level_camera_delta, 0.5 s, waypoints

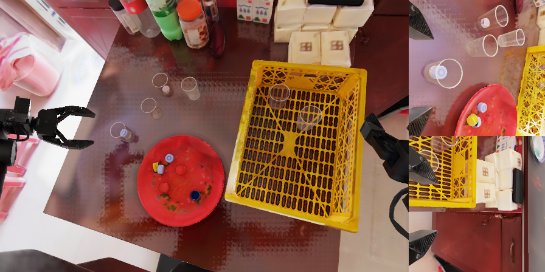R 305 483 162, 18 62 77, 97 1 -24, 70. L -492 604 238, 73 68 9, 12 0 -99, 92. Camera 722, -18 94 30, 98 19 0

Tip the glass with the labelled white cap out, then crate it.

R502498498500500500501 L502502500501501501499
